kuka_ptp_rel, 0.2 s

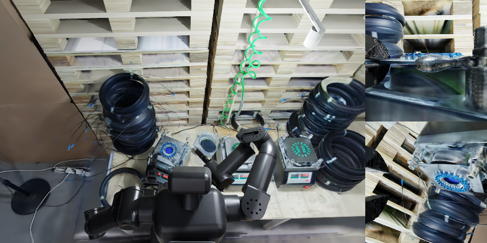R joints -104 -29 132 -153 -77 89 -90, 367 -72 387, 83 47 -31, 3 50 87, 35. L joints 5 49 -60 -122 -50 58 31, 403 191 267, 100 -8 0, 0 0 -100, 5. Camera -197 29 1518, 57 -1 -82, -1 -100 0

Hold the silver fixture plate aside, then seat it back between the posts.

R: GRIP(36.0)
L: PTP_REL {A1 0.42, A2 0.17, A3 0.10, A4 -0.12, A5 0.14, A6 -0.07, A7 0.40}
L: GRIP(0.0)
